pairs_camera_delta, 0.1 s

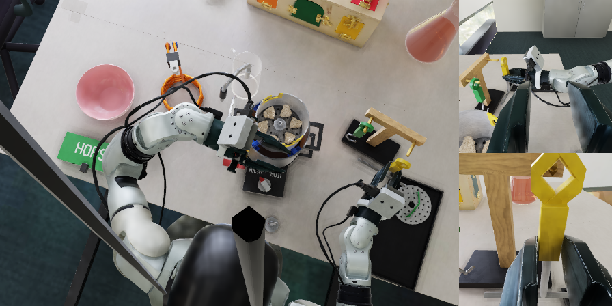R 341 34 846, 52 -83 22, 86 51 -10, 16. L 87 12 680, 93 36 5, -35 92 -19, 28. Camera 936, 0 -20 -98

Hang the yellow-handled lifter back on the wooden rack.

R: position x=+3 y=-4 z=+0 rotation rx=+0.0 ry=-0.2 rz=+0.0 grip=-16 | L: position x=+0 y=+0 z=+0 rotation rx=+0.1 ry=+0.0 rz=-0.1 grip=+1
